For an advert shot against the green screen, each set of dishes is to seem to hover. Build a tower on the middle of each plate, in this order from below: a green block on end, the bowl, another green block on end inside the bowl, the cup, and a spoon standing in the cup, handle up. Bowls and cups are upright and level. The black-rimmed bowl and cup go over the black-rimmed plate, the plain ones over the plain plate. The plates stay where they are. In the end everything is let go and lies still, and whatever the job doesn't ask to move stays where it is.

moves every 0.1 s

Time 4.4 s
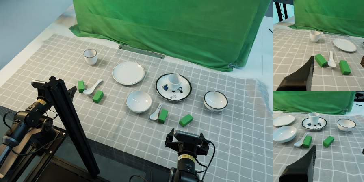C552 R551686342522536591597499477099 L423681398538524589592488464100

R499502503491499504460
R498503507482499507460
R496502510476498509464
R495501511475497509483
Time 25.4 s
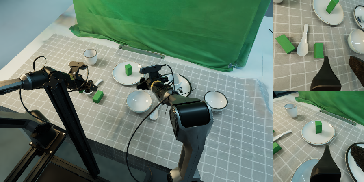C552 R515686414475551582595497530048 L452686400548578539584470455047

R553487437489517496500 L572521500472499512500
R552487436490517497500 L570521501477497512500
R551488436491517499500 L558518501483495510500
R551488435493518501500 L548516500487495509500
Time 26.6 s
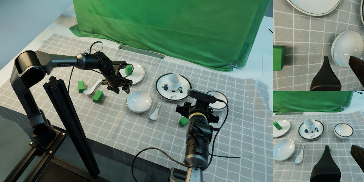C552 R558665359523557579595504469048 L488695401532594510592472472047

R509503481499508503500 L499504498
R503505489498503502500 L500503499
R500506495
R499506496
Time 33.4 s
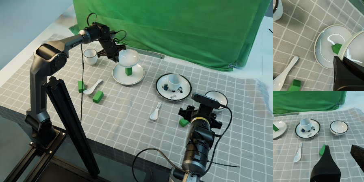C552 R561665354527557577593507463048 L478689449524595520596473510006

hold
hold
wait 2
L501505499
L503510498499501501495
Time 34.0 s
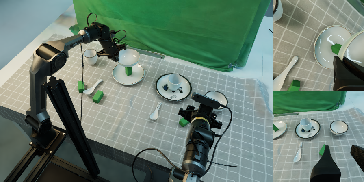C552 R561665354527557577593507463048 L478689449525595521596473509006

L502513498
L501516498
L500517497
L500517497
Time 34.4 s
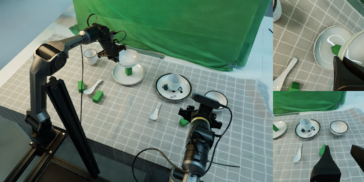C552 R561665354527557577593507463048 L478690450525594522596472509006

L501514497
L501512497
L501511497
L500510497
L500510497
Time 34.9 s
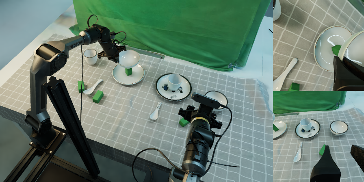C552 R561665354527557577593507463048 L478691450525594522596472510006

L500510497
L500509497
L500505498
L501502499
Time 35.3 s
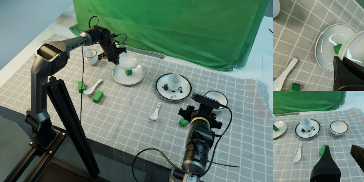C552 R561665354527557577593507463048 L478694449524595520596474510006

hold
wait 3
L500499500500500500540
L500500500500500500540
L500499500500500500530
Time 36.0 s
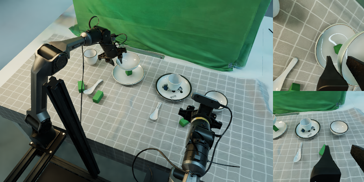C552 R561665354527557577593507463048 L478694449524595520596474510040

L500499500500500500510
hold
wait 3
L497494499
L494488498
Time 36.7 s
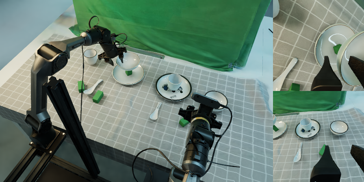C552 R561665354527557577593507463048 L478693449524595520596473509046

L491476495
L488466493
L484463486503510505500
L481465481506520509500
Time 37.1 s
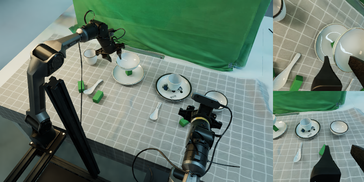C552 R561665354527557577593507463048 L477685447524595521596474507046

L482480479508528512500
L483495479509532514500
L486507478509534516500
L487510480509535516500
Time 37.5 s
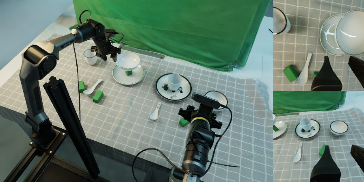C552 R561665354527557577593507463048 L471681439518596522594490468046

L489509483510535515500
L489507484510536514500
L490507484510536514500
L490507484509536514500
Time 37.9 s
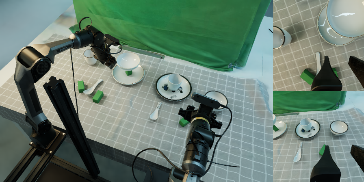C552 R561665354527557577593507463048 L468684434514596525577506437046

L490508484509535514500
L490508484509535514500
L490508484509535514500
L490508484508536514500
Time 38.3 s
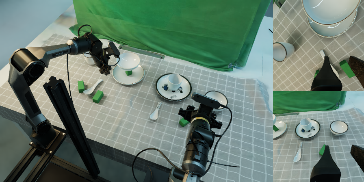C552 R561665354527557577593507463048 L465687427510595530540524411046

L490508485508536514500
L491508485508536514500
L491508485508536514500
L491508484507536514500
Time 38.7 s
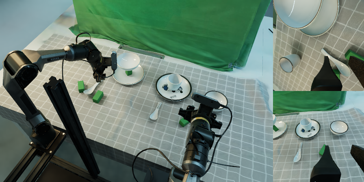C552 R561665354527557577593507463048 L462690422508594533497534406046

L490508484507535515500
L490508484507535515500
L491508484508535515500
L491508485507536514500
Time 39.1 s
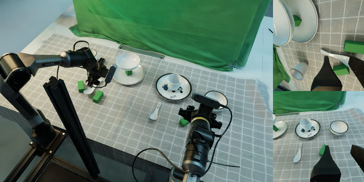C552 R561665354527557577593507463048 L459692417508593537461537416046

L491508485507536514500
L491508484507536514500
L491508484507536515500
L490508484508535515500
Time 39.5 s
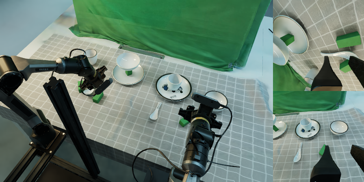C552 R561665354527557577593507463048 L456695411510591540422532446046

L490509484508536515500
L490509484508536514500
L491509485507536514500
L491509485508536514500
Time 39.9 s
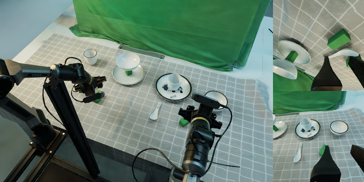C552 R561665354527557577593507463048 L453697406513589543404522484046

L491509484508535515500
L491509484508535515500
L491508487507530512500
L492507489506525510500
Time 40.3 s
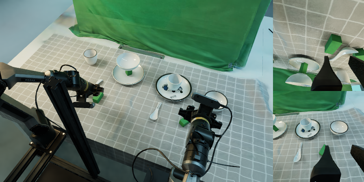C552 R561665354527557577593507463048 L450700401517588545403508521046

L493506491505521508500
L494505491505519508500
L495504494503513506500
L496503497502507504500
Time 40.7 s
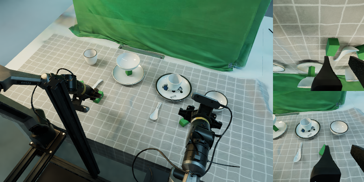C552 R561665354527557577593507463048 L449700399520587546408501539046

L497502498501503502500
L497502498
L496503499
L496503499
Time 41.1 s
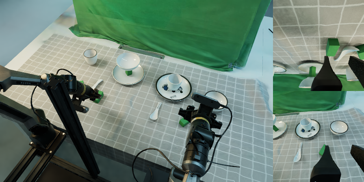C552 R561665354527557577593507463048 L449701399520587546408500540046

L497502499
L498501500
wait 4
L500502501
L500505503
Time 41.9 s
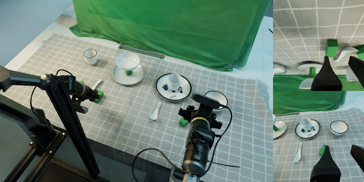C552 R561665354527557577593507463048 L448701399520587546409500541046

L502513505
L504521507
L505530509
L505535510
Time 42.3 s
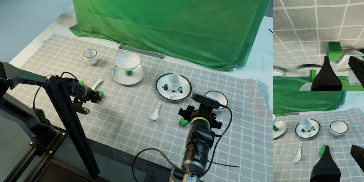C552 R561665354527557577593507463048 L450708402520586546409499542046

L504528508
L503519505
L502512503
L500510502
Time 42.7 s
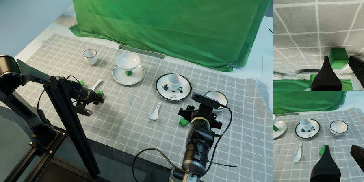C552 R561665354527557577593507463048 L451713403521586546410499543046

L499509501
L498508501
L498507501
L498506500
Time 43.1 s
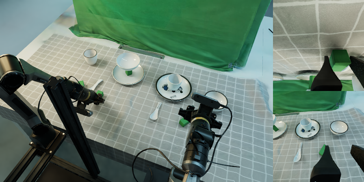C552 R561665354527557577593507463048 L451714404521586546410500543046

L498505500
L497504500
L497504499
L498504499
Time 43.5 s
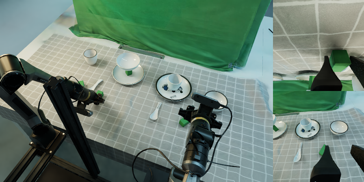C552 R561665354527557577593507463048 L451714404521586546409500542046

L498504499
L499502500
hold
hold
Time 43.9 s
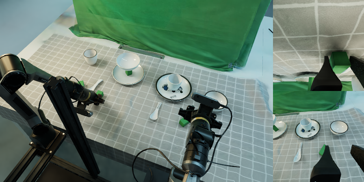C552 R561665354527557577593507463048 L451715404520587546409499542046

hold
L500500500500500499460
L500500500500500499460
L500500500500499500470
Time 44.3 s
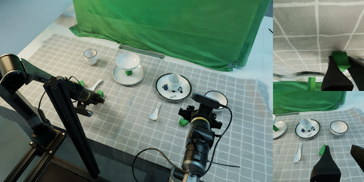C552 R561665354527557577593507463048 L451715404520587546409500541028

L500500500500500500473
L500500500500500500473
L501500500500501500473
L501494499501501500490
L501488499503501500490
L501477500504499498490
